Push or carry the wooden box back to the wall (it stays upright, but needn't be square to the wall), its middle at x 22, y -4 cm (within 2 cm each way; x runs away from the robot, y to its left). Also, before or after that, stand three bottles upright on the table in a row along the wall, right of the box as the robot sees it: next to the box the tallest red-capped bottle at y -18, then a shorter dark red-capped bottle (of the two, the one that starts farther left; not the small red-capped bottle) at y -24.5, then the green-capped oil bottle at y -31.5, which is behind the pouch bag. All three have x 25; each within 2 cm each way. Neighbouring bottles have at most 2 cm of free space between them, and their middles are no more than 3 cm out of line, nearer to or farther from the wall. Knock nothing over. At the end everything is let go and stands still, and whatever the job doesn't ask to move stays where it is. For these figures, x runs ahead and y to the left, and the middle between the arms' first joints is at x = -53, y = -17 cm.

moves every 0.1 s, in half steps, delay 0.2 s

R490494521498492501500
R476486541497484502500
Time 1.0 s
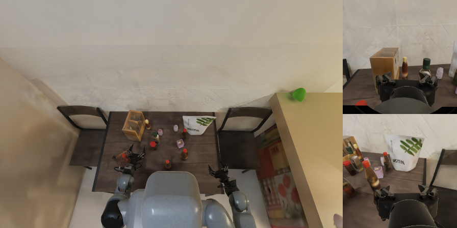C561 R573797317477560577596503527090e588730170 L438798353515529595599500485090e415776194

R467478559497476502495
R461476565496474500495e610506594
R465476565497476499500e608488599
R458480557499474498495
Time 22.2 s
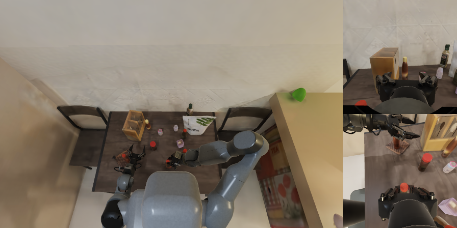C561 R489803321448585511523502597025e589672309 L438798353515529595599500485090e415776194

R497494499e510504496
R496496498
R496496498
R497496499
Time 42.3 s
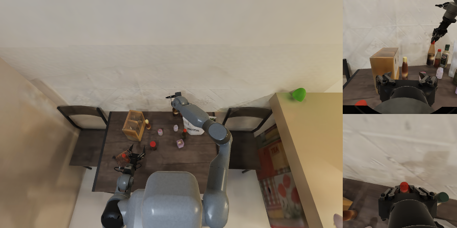C561 R507792440489584553598501519026e565701328 L438798353515529595599500485090e415776194

R500524500e488496503
R501518502
R500508504
R498512501
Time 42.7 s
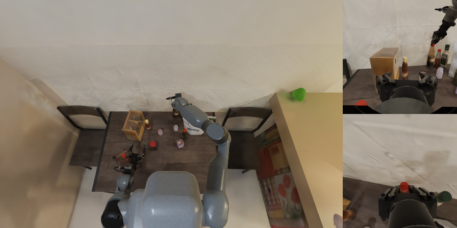C561 R508796440489584553598501519026e563702329 L438798353515529595599500485090e415776194

R499516498
R499518498
R499512498500498500519
R499506498500498500519
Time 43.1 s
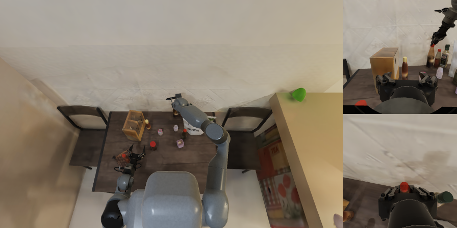C561 R508798441489584553598501519026e563703329 L438798353515529595599500485090e415776194

R500502500500498500516
R501504497499500498505
R503504498
R498504497
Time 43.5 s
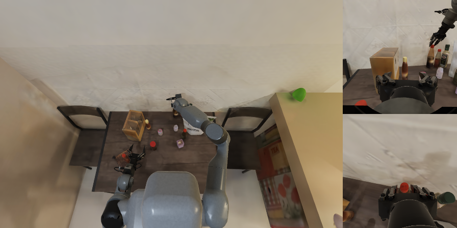C561 R507799441488584553598501520043e562703329 L438798353515529595599500485090e415776194

R498504497
R499504498
hold
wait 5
R501480487 L493492507491498501500
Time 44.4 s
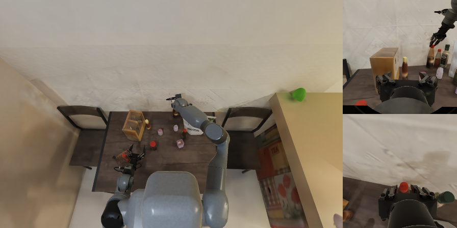C561 R507799441489584553598501520044e563703329 L438798353515529595599500485090e415776195

R504460473 L486484511484494501500
R508438469 L481464522483492504500
R513428468 L482466523481492503500e469532567
R512436471504498502500 L482466523485492502500e357484589
R522442467507494503528 L485468524481490503500
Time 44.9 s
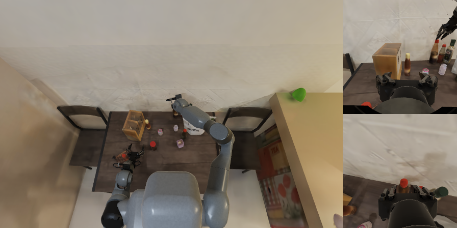C561 R508793435489585552598500520044e568698327 L435797355510542590599499489090e411779202

R536448460506492501528e560442464 L485476524473488506500
R535460473506494501520e540448470 L490478521479490504500e364432641
R534466479507494500514 L483478525477486505500e405442646
R532472472507492500510 L482478531473482503500
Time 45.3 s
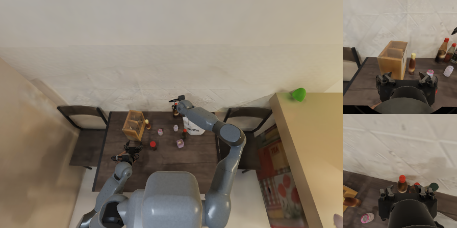C561 R512783428485583554597501524069e578689322 L431793360503554584600498498090e382772225

R526482481504496502506 L483474540477478501500
R514490496 L484478541477476498500e513502629
R503494501e493482497 L491486539479476497500e470430635
R500494500e489478498 L490486537485476498500
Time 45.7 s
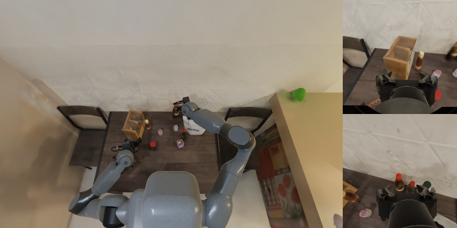C561 R517779424483581556596501528080e585684317 L427790364491570571599499513090e371764253

R498492501 L481492526489482502500
R497494502 L483496522491486501500
L494500516490486499500e487414558
L490496518493486500500e493422552
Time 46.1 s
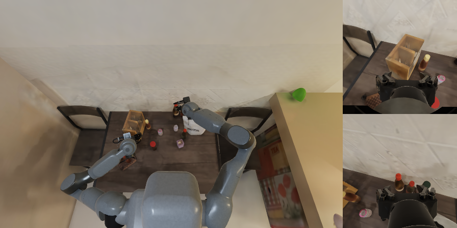C561 R517779424483581556596501528080e584682317 L426788370484578560596498528090e365746275

Re487482499 L491496515496488500500
Re487480499 L492500514494488499500
L497500514494488499500
L494498513496490500500
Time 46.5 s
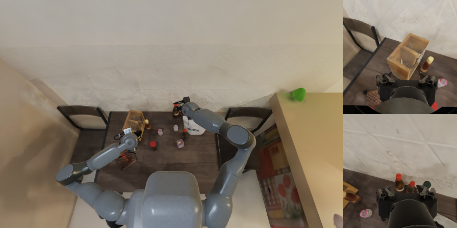C561 R517779424483581556596501528080e583681317 L425789373480581554593498537090e364733285

L497500507
L498500504
hold
hold
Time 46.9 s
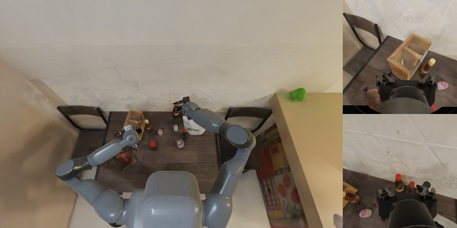C561 R517779424483581556596501528080e582680317 L425788374477583551591499542090e365727289

hold
hold
L495516508
L490532518
L486550526
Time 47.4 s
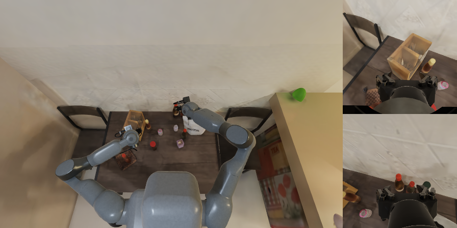C561 R517779424483581556596501528080e582680317 L425789375477583551591499542090e365727290

L483558530e504498507
L482556528e503494508
L481544529
L483524530
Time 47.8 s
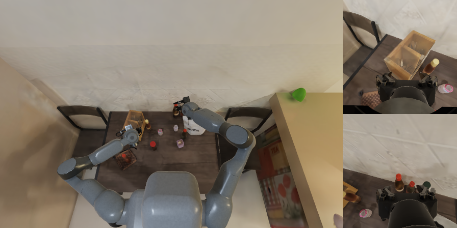C561 R517779424483581556596501528080e582680317 L423798380477583551591499542090e366728290

L484510527
L482502521499504498500
L476498515502510499500
L466496514502518499500e476476470
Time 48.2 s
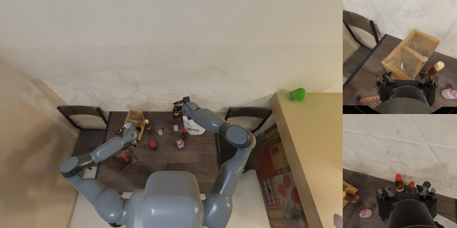C561 R517779424483581556596501528080e582680317 L420803385478583551591499541090e366728291

L460498516501522502500e476474466
L456498521501524502500
L457498522500524500500
L458498527500524500500
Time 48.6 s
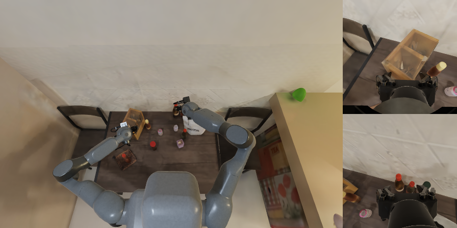C561 R517779424483581556596501528080e582680317 L415803388486583554596499527090e362724286

L459498529501526502500
L462498529501526502500
L464498530500524500500
L465498531500524500500
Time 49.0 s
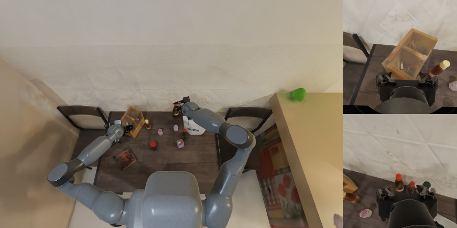C561 R517779424483581556596501528080e582680317 L409803393498583555600499507090e359722281

L465498534501524502500e498476504
L468498535501524502500e501466513
L468498535501526502500
L471498537500526500500
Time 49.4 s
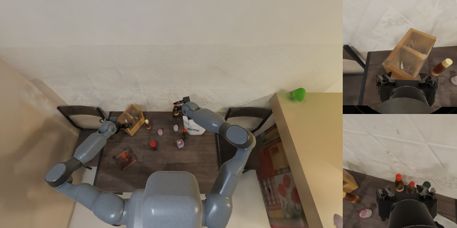C561 R517779424483581556596501528080e582680317 L404803399509583555599498487090e359719281

L473498539500526500500
L474498540501526502500
L475498542500524500500
L479498544500524500500e527474549
